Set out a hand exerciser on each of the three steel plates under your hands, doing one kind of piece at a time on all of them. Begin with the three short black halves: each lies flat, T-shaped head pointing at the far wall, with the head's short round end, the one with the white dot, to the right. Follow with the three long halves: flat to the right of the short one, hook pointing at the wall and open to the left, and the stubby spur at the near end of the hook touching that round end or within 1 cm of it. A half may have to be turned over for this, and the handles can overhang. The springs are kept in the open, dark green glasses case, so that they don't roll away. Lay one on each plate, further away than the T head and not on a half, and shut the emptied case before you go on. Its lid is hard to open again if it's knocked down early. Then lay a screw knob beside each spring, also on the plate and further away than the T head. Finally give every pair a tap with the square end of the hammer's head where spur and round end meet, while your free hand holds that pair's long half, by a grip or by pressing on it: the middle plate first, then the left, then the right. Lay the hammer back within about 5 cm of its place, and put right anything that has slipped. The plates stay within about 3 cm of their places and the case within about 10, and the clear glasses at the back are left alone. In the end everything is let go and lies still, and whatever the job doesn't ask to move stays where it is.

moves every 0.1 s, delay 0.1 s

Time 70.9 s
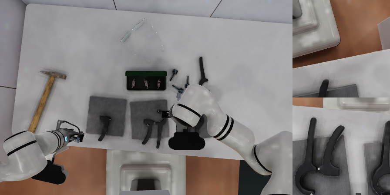C586 R523699251500600494400500500032e567619229 L434695233500600501403500526028e390603207

R521500528504498500500
R520500528503498501500
R520501528503498501500
R520501529504499500500
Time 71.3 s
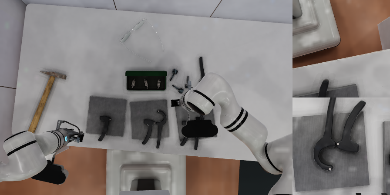C586 R532699263499600499400499495032e572615230 L434695233500600501403500526028e390603207

R520500528504499500500
R520499528504498500500
R519499529504498501500
R518500529504498501500
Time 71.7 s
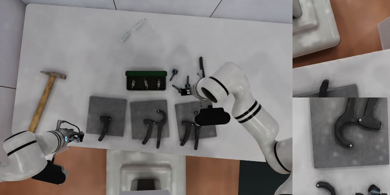C586 R540699274499600504400500492032e575613231 L434695233500600501403500526028e390603207

R519500529504498500500
R518499529504498500500
R516498526504498501500
R510499518
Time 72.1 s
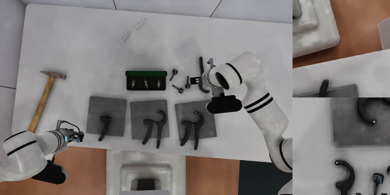C586 R548700285499600509401500488032e576610232 L434695233500600501403500526028e390603207

R508499514502499500500
R507499514
R507499514502499501500
R506499511
